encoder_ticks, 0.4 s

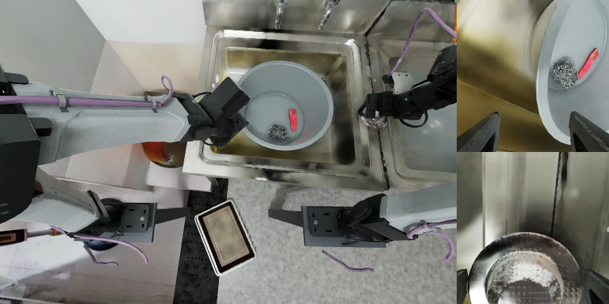R joints -27 103 57 -31 -7 -24, 320 -444 184, 26 1 -97, -2 -100 -1, 86. L joints -52 107 58 -13 -1 -89, 259 -14 184, 29 -35 -89, 54 -71 46, 52. Camera 38 -4 712, 27 1 -96, 2 -100 -1
1746,3219,2694,1698,1966,1770,86,1460,3269,2706,1899,2041,1035,52

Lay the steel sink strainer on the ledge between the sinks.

1741,3220,2660,1765,1954,1754,79,1439,3310,2714,1943,2022,986,51
